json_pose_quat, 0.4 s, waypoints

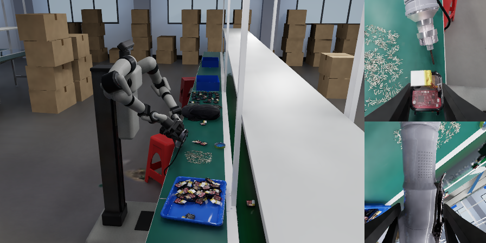R 329 -172 154, 72 6 -69, 41 77 49, 49. L 290 -35 45, 5 -84 -54, -100 -7 2, 35. Camera 513 -1747 819, -11 93 -34, 99 12 0
{"right": {"position": [0.329, -0.172, 0.154], "rotation": [0.361, 0.302, 0.868, 0.159], "gripper": 0.049}, "left": {"position": [0.290, -0.035, 0.045], "rotation": [0.332, 0.647, -0.594, 0.343], "gripper": 0.035}}

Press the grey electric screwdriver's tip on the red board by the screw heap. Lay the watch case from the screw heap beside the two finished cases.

{"right": {"position": [0.343, -0.206, 0.132], "rotation": [0.250, 0.425, 0.856, 0.158], "gripper": 0.025}, "left": {"position": [0.310, 0.061, 0.057], "rotation": [0.300, 0.687, -0.544, 0.377], "gripper": 0.024}}
